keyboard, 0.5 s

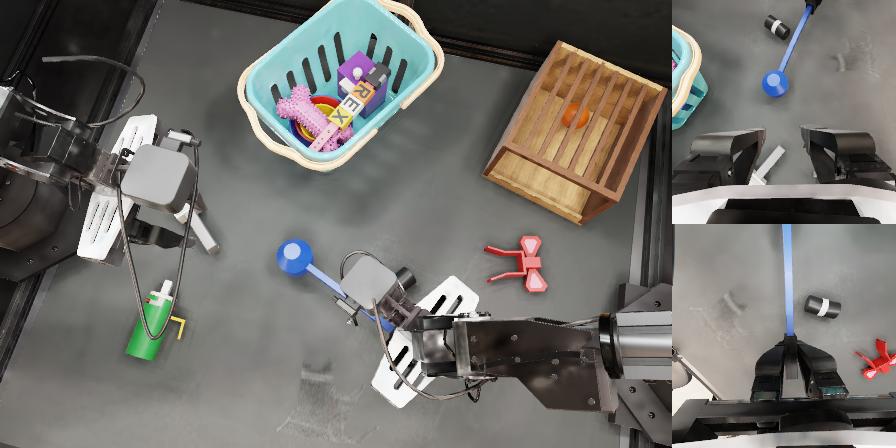R 79 641 41, -17 98 10, 62 3 78, 18. L -168 531 162, 48 87 -12, -24 0 -97, 43. Camera 700, -1 96 29, 100 1 0

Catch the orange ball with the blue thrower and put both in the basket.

R> d41 r6 w4 i1 e36 l3 x18
